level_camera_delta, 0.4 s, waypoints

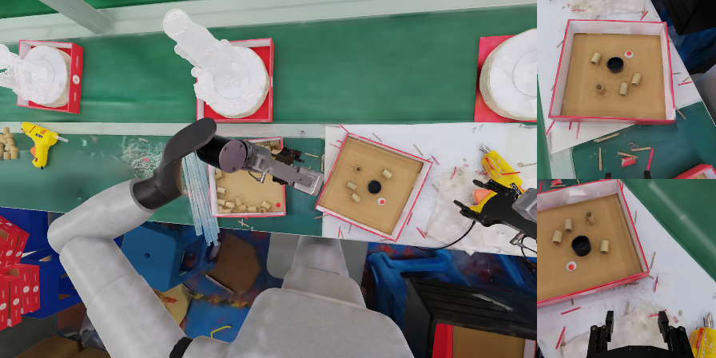R 340 644 -74, -51 77 38, 60 1 80, 54. L -60 646 -17, 46 87 -16, -31 0 -95, 40. Camera 762, -20 98 -7, 98 20 0

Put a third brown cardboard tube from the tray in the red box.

done
